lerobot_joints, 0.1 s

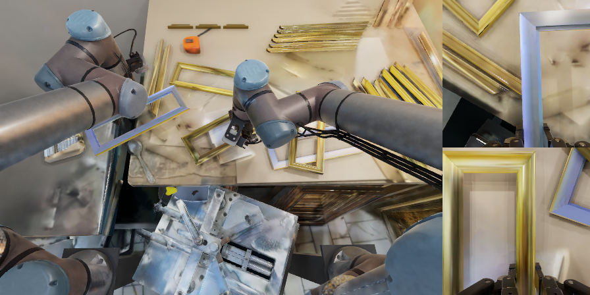R joints 112 -74 115 -131 -91 -97, 422 -72 44, -1 0 -100, -87 -49 1, 24. L joints 64 -78 113 -125 -90 -146, 518 280 92, 0 0 -100, -86 -51 0, 24. Camera 82 5 750, 39 -1 -92, -1 -100 1
{"right_j1.pos": 112.1, "right_j2.pos": -74.0, "right_j3.pos": 115.5, "right_j4.pos": -131.0, "right_j5.pos": -90.5, "right_j6.pos": -97.0, "right_grip.pos": 28, "left_j1.pos": 64.1, "left_j2.pos": -78.1, "left_j3.pos": 112.6, "left_j4.pos": -125.0, "left_j5.pos": -90.5, "left_j6.pos": -145.7, "left_grip.pos": 27}

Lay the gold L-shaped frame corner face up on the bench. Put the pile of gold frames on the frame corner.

{"right_j1.pos": 112.1, "right_j2.pos": -73.8, "right_j3.pos": 115.4, "right_j4.pos": -131.2, "right_j5.pos": -90.5, "right_j6.pos": -97.0, "right_grip.pos": 0, "left_j1.pos": 64.1, "left_j2.pos": -78.2, "left_j3.pos": 112.5, "left_j4.pos": -124.9, "left_j5.pos": -90.5, "left_j6.pos": -145.7, "left_grip.pos": 0}
